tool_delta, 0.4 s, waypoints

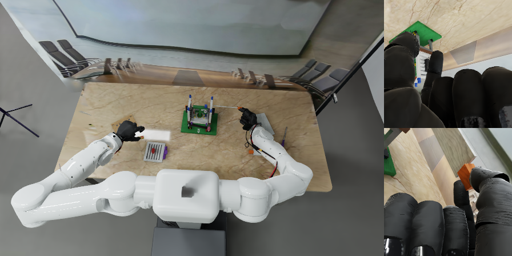R 275 1148 737, -41 -52 75, 3 -83 -55, 14, tips 13 -133 184, 13 -157 184, -3 -130 114, 11 -124 105, 25 -126 96. L -278 1069 529, 45 89 6, 22 -17 96, 25, tips -15 140 200, -14 163 188, -25 138 99, -4 131 97, 12 130 94. Camera 1308, -1 88 47, 100 1 0

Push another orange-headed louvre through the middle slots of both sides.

R510499505500500500486t499500500i500499500l500500500 L500500500500500500502t501500500i500499500
